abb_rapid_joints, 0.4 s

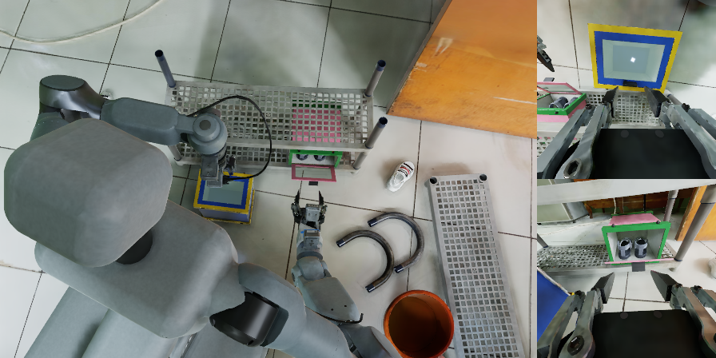R joints -61 39 -35 86 42 26 19, 395 -191 130, 83 37 -42, 40 -91 0, 65. L joints 16 -53 50 -114 38 9 87, 297 60 242, -1 -4 -100, -42 91 -3, 45. Camera 1 -248 1521, 26 13 -96, 46 -89 0
T_ROB_R: MoveAbsJ [-61.4,39.2,-35.4,85.7,42.1,26.1,18.6], vmax, fine, tool0;
T_ROB_R: g_MoveTo 65.1;
T_ROB_L: MoveAbsJ [15.7,-53.2,49.6,-113.8,37.6,9.3,87.3], vmax, fine, tool0;
T_ROB_L: g_MoveTo 45.2;

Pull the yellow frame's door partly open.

T_ROB_R: MoveAbsJ [-62.8,39.6,-33.4,85.7,41.4,25.4,17.9], vmax, fine, tool0;
T_ROB_R: g_MoveTo 65.6;
T_ROB_L: MoveAbsJ [10.6,-54.6,55.1,-113.0,36.0,8.1,86.9], vmax, fine, tool0;
T_ROB_L: g_MoveTo 46.2;
